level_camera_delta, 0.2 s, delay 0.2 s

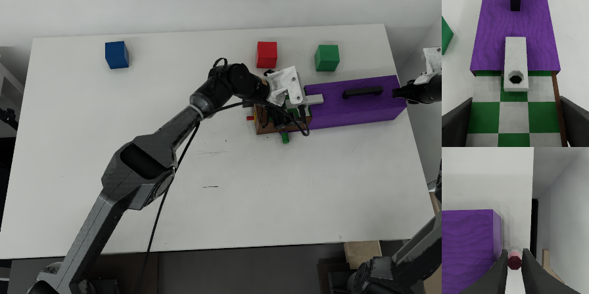R 453 787 451, -2 91 41, 100 -1 8, 13. L 170 792 420, 71 70 9, 13 0 -99, 80. Camera 853, 0 93 37, 100 0 0

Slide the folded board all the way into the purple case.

R500500500500500500487 L506498500500499498459
